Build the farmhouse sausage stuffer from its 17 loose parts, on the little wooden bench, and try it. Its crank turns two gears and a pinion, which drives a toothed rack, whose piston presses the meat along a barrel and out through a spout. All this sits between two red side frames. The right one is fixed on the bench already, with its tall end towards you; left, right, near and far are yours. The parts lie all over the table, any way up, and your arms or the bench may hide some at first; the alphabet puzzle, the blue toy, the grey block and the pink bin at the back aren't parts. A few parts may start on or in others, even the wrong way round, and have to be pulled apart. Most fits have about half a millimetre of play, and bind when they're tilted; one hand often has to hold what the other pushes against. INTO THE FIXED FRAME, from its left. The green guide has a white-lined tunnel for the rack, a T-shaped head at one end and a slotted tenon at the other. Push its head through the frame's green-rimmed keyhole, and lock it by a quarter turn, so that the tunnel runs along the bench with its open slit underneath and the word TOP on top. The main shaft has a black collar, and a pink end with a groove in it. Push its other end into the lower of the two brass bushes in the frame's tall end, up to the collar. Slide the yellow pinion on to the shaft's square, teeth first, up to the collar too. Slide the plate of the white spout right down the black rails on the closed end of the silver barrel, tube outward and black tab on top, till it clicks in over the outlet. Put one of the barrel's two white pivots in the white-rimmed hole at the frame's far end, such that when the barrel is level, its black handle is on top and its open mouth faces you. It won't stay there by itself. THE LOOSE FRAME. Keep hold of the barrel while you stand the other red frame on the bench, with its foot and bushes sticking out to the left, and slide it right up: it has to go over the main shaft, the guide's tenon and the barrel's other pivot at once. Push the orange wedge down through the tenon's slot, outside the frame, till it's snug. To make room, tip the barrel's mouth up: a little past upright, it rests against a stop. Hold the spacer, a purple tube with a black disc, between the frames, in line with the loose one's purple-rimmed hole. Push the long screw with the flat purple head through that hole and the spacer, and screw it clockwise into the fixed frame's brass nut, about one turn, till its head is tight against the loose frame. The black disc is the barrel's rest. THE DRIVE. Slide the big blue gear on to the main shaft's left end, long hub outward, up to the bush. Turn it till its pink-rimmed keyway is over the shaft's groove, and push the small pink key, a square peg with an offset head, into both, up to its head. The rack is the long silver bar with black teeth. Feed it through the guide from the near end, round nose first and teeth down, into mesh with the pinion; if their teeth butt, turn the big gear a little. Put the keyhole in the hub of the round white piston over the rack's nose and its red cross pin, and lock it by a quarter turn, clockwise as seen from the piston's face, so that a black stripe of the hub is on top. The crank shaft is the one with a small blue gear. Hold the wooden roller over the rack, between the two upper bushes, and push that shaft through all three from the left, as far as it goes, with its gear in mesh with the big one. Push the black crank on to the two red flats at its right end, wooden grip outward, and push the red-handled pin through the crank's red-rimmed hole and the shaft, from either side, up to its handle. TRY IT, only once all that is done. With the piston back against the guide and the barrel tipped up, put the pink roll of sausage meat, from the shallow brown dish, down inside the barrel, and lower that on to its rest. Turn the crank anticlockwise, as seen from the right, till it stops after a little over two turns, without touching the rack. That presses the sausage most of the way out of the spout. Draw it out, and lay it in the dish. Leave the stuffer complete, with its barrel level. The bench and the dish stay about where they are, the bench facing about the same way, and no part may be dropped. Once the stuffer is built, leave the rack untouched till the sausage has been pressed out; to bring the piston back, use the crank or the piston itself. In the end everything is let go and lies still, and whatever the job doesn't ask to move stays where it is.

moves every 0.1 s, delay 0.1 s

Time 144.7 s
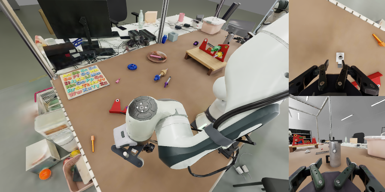C550 R800650619400499508508501600089e835548566 L504649294498600506412495547053e596508303

L493497496
L494497496
L494497496
L494497496
L494497496
L494497496
L495498497
L496499498
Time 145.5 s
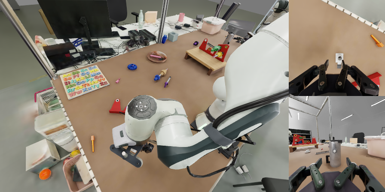C550 R800650619400499508508501600089e835548566 L503649294497600505412495547053e595508303

L498500500
hold
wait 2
R486498500 L499513503496500499500
R471496500500501499500 L498526505493500498500
R470496501 L498526507494500498500
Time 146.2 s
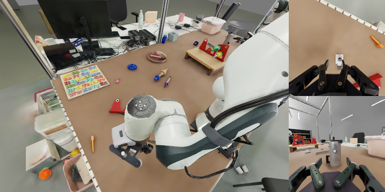C550 R798650618400499507507501600089e834548566 L503650293497600501412496548053e594509303

R466495503 L498525508497500498500
R469496504 L498521503
R473496505501503501500 L497519498
R483497505501504501500 L496512497
R486498505501504501500e501494497 L496508498
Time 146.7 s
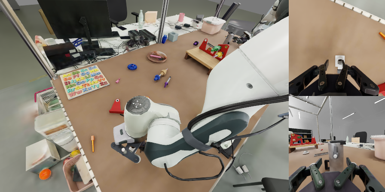C550 R786650618400501505505501600089e829545566 L503659295499600497412501548053e588512299

R488498506501504501500e502495497 L497507499
R488497506501504501500 L499508499
R490496507501504501500 L500509500
R491496507501504501500 L501510500
R494496507501504501500 L501510501
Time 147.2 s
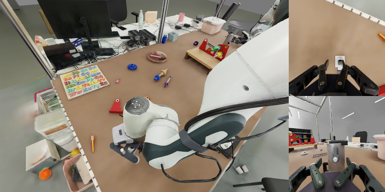C550 R781650618400501506506501600089e827544565 L502660294498600496413501549053e587513299

R493496506501503501500 L502510501
R492497506501503501500 L502510501
R493497506501503501500 L502510501
R494498506501503501500 L502510501
R497498506501503501500 L503510501
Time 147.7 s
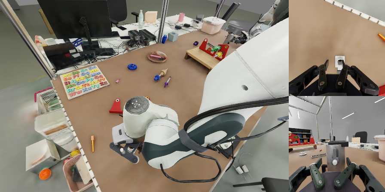C550 R779650619400501506506501600089e827543565 L502660294498600495413501549053e587513299

R498498506500503501500 L503510501
R499498506500503501500 L503510501
R499498506500503501500 L503510501
R499498506500503501500 L503510501
R499498506500503501500 L503510501
R499499504 L503510501
R499499503 L503510501
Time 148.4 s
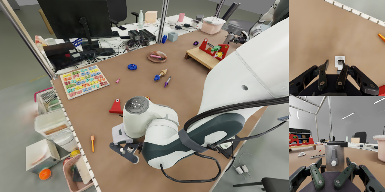C550 R778649620400500507507501600089e827543565 L501660294498600495413501549053e587513299

L503510501
L503510501
L503510501
L503510501
L503510501
L503510501
L503510501
L503510501
L503510501
L503510501
L503510501
L503510501
L503510501
L503510501
L503510501
L503510501
L503510501
L503510501
L503510501
L503510501
L503510501
L503510501
L503510501
L503510501
R501500500501500500460 L503510501503499500460
R501500500501500500460 L503510501503499500460
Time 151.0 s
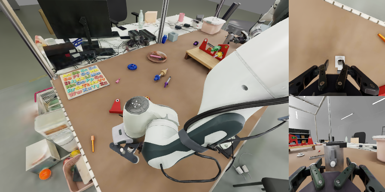C550 R778649620400500508508501600087e827543565 L501660294498600495413500549051e587513299

R501500500501500500460 L504511501502499499460
R501500499500500500460 L509512498502499498461
R501500499500500500460 L513513496502499496471
R500500499500500500460 L517512495502499496481
R500500499500500500460 L515511499502500496491
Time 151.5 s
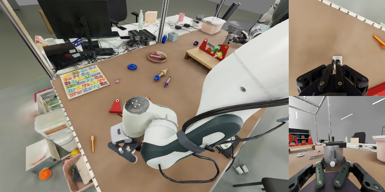C550 R778649620400500508508501600065e827543565 L498659295495600496412497548007e586513298

R500500499500500500460 L515508500501500496494
L515508500501500496494
L515508500501500496494
L515508500501500496494
L515508500501500496494
L515508500501500496494
L515508500501500496494
L515508500501500496494
L515508500501500496494
L515508500501500496494
L515508500501500496494
L515508500501500496494
L515508500501500496494
L515508500501500496494
L515508500501500496494
L515508500501500496494
L515508500501500496494
L515508500501500496494
L515508500501500496494
L515508500501500496494
L510505501501500496514
L506502501501500496500
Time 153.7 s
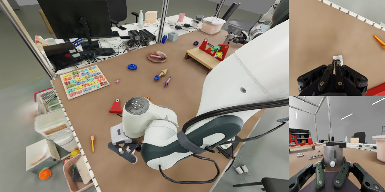C550 R778649620400500509509501600065e827543565 L499659295495600496412497548006e586514298

L503498501502500496500
L498494501501500497493
L497488501501500497489
L498484501501500497493
L500480502501500497540
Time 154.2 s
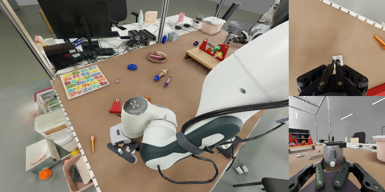C550 R778649620400500509509501600065e827543565 L498659295496600496412498548008e586514298

L502478501501501497540
L504476499500501497540
L505474497499502497535
L507478496499502497526
L508483496499502497516
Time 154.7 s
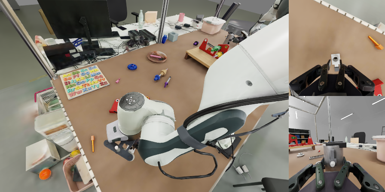C550 R778649620400500509509501600065e827543565 L496654297496600498412497547041e588513299

L509488496499501497507
L509491497499501497500
L510492497499501497500
L510493497499502497500
L510493497499502497500
L510493497499502497500
L510493497499501497500
L510493497499501497500
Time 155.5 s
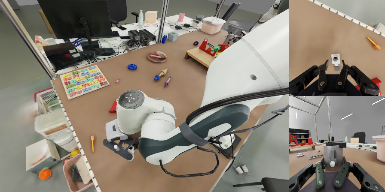C550 R778649620400500509509501600065e827543565 L496652296496600498412498547053e589512300

L508493498
L508494499
L507495499
L507495499
L507495499
L507495499
L507495499
L507495499
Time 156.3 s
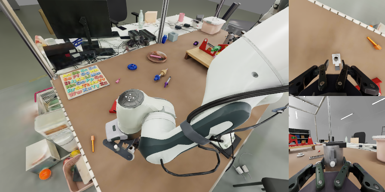C550 R778649620400500509509501600065e827543565 L496652296497600498412498547053e589511301

L506496498
L505497499
L504499500
L503501501
L503501501
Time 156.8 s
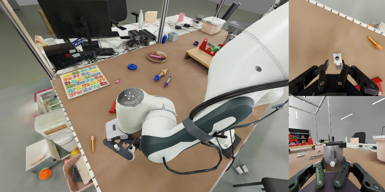C550 R778649620400500509509501600065e827543565 L497650295498600497412500548053e589510303

L502502501
L502501501
L502501501
L502501501
L502501500
L502501500
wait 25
L496512502501496500500
L494521503502493500500
L491529504502490500500
L489527505502492500500
L488527505502494500500
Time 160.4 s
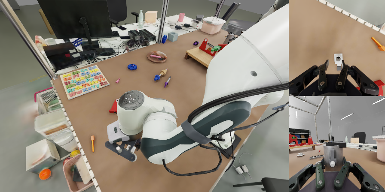C550 R778649620400500508508501600065e827543565 L499654295500600497410501543053e588511302

L488524503501496501500
L488523501501497501500
L488521500
L488520500
L488518500
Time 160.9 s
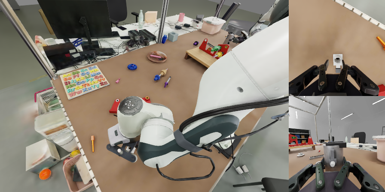C550 R778649620400500508508501600065e827543565 L499660297500600499409500541053e585514298

L489518500
L489518500
L490517500
L490515500
L490512499
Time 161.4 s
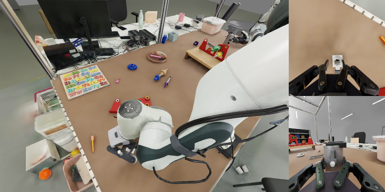C550 R778649620400500508508501600065e827543565 L498663297500600499409500540053e583516295

L490510499
L490509499
L490509499499498501460
L490509499499498501460
L491508500500499501460
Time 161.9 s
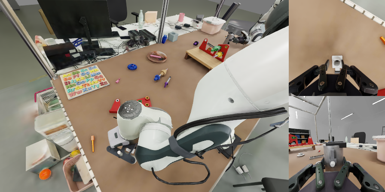C550 R778649620400500508508501600065e827543565 L498663296500600499408500540049e583517295

L493507500500499501461
L494507499499499500471
L495507499499499500472
L495507499500499500472
L495507499500499500472
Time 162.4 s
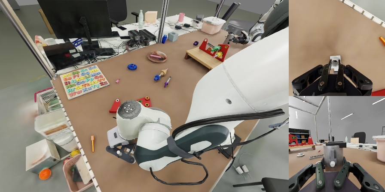C550 R778649620400500508508501600065e827543565 L497664297499600499408500540028e582517294

L495507499
L495507499
L495507499
L495507499
L496507500
L497507501
L498507501
L498507501
L498507501
L499507501
L499507501
L499507501
L499507501
L499507501
L499507501
L499507501
L499507501
L499507501
L499507501
L499496501
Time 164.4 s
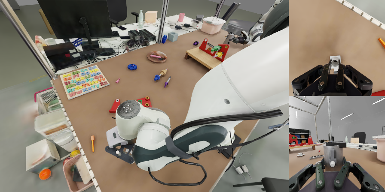C550 R778649620400500508508501600065e827543565 L496664296499600498408500539028e582517294

L499486501
L499466501
L501448501
L506454497
L511468494497501497490
L514484497497502497490
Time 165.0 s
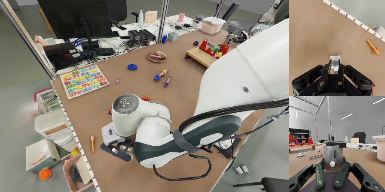C550 R778649620400500508508501600065e827543565 L492653297496600501407496537028e586514297

L515493501499502496490
L515497502500502496490
L515497501500501496490
L514497501500501497490
L514497501500501497490
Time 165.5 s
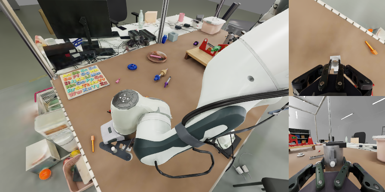C550 R778649620400500508508501600065e827543565 L492651296496600499407497538028e587513299

L514497501500502497490
L513497502500502497490
L513497502500502497490
L513497502500501497490
L513497502500501497490
L513497502500501497490
L513497502500501497490
L513497502500501497490
L512497501499501497490
L509497499
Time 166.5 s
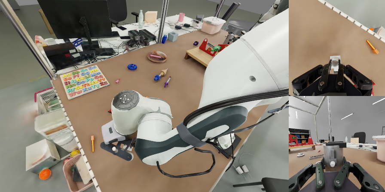C550 R778649620400500508508501600065e827543565 L494651297498600500408498538028e588512300

L505497499
L503498499
L502498500
hold
hold
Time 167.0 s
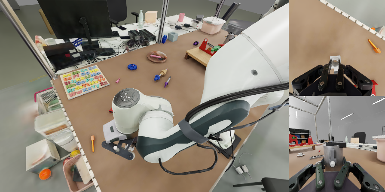C550 R778649620400500508508501600065e827543565 L495651297499600499408500538028e588511301

hold
hold
L499500503501501500490e500500500
L497498511502503501490e500500501
L493494524503507501490e500499502
L489489539505511502490e500498505
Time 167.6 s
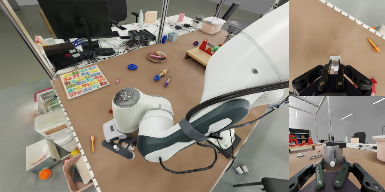C550 R778649620400500508508501600065e827543565 L495650298499600500408499540028e588511302

L486485555507514502490e500497507
L486480569509518502490e500496509
L487476581510522503490e501495511
L490471592512526504490e502494513
L496467602513529504490e503494515
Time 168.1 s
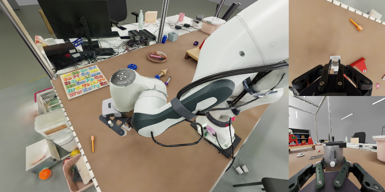C550 R778649620400500508508501600065e827543565 L491643324498599512420491559028e588509305

L503464610514531505490e504493516
L511460617515534506490e506493517
L521457622516536506490e507492517
L532454624517538507490e509492518
L543451625519539508490e511492517
